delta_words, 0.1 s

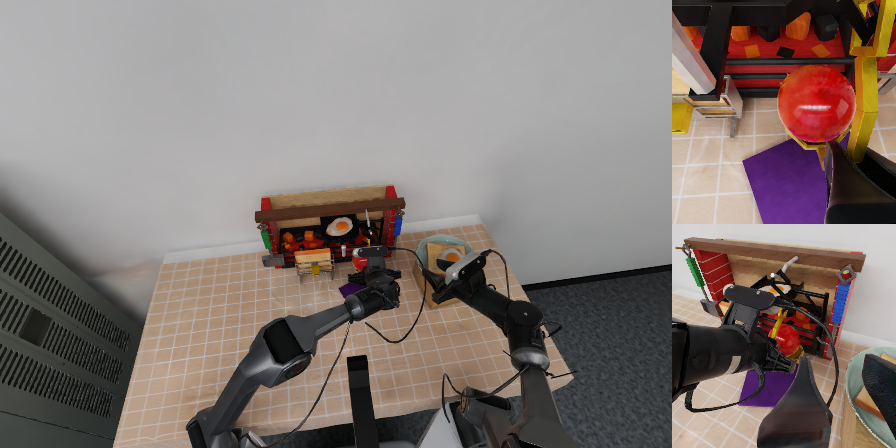R 218 674 425, -54 33 77, 82 1 57, 42. L 77 816 514, -5 69 72, 100 0 7, 7. Camera 939, -2 76 65, 100 3 0

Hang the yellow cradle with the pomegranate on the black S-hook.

R right 0 close 1 L left 1 down 3 away 1 tipaway 0 close 7
